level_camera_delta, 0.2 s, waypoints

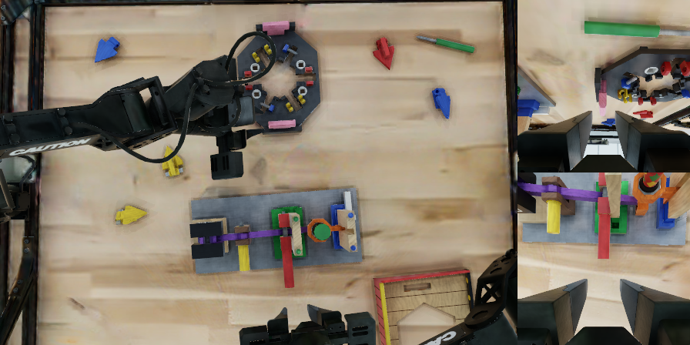R 35 749 -173, -14 94 31, 99 11 11, 33. L -29 794 126, 69 72 4, -7 1 100, 25. Camera 870, -3 100 5, 100 3 0

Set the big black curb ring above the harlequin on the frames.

R502498499499500501501 L508506500501501498501
